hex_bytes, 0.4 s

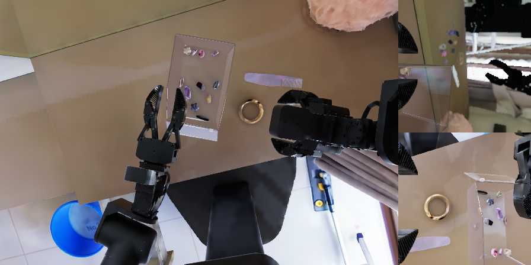R 113 715 -83, -40 92 -2, 15 9 98, 71. L -124 761 -26, 17 19 97, 98 -8 -16, 34. Camera 855, -7 99 -15, 100 8 0

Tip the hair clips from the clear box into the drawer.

8008008008008008005198068038117F47FE7F6FFF
